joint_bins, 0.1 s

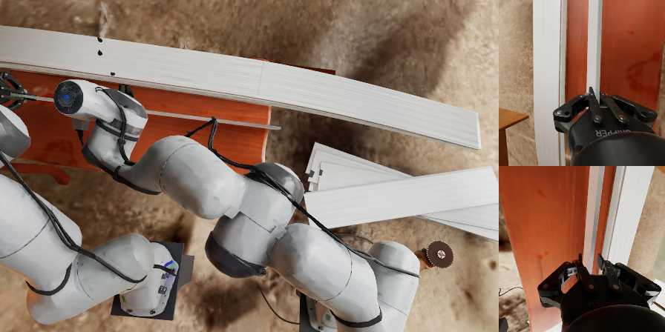R joints 66 54 -13 -60 -11 128 156, 486 391 151, 40 7 -92, 92 -2 40, 40. L joints 32 32 21 -96 -44 119 -11, 508 749 148, 36 -29 -89, -92 4 -39, 9. Camera 90 -23 948, 28 2 -96, 8 -100 0

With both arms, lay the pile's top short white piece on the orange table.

130 121 128 123 128 126 128 139 132 125 126 120 117 133 142 0
